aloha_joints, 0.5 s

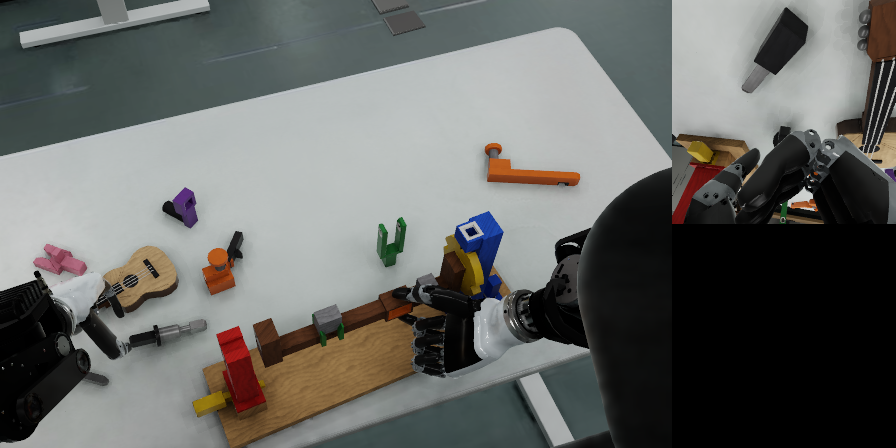R joints 79 -29 -19 103 88 -23 15, 379 -7 94, 82 56 -8, -9 -1 -100, 27, tips -46 122 179, -52 173 196, -52 124 145, -72 130 134, -91 136 124. L joints -66 49 6 -76 62 -5 14, 454 322 48, -6 -58 -81, 99 10 -14, 47, tips 51 105 186, 54 186 196, 55 125 144, 76 130 135, 96 133 126. Camera -14 172 858, 56 -15 -82, -26 -97 0
[-1.146, 0.853, 0.113, -1.323, 1.085, -0.092, 0.240, 0.51, 0.051, 0.105, 0.186, 0.054, 0.186, 0.196, 0.055, 0.125, 0.144, 0.076, 0.130, 0.135, 0.096, 0.133, 0.126, 1.375, -0.512, -0.330, 1.800, 1.531, -0.400, 0.269, 0.29, -0.046, 0.122, 0.179, -0.052, 0.173, 0.196, -0.052, 0.124, 0.145, -0.072, 0.130, 0.134, -0.091, 0.136, 0.124]

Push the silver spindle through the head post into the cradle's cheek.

[-1.140, 0.832, 0.116, -1.316, 1.084, -0.087, 0.255, 0.31, 0.051, 0.110, 0.186, 0.055, 0.177, 0.196, 0.055, 0.125, 0.144, 0.076, 0.130, 0.135, 0.096, 0.133, 0.126, 1.375, -0.510, -0.328, 1.802, 1.530, -0.399, 0.267, 0.00, -0.046, 0.122, 0.179, -0.052, 0.173, 0.196, -0.052, 0.124, 0.145, -0.072, 0.130, 0.134, -0.091, 0.136, 0.124]
